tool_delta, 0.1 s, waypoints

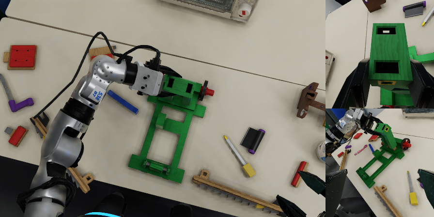R 241 590 8, -67 25 70, 71 46 53, 81. L 28 683 242, 89 45 -6, -27 42 -87, 37. Camera 808, 0 97 26, 100 0 0

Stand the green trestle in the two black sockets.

R500500500499500500501 L491504505500498500463
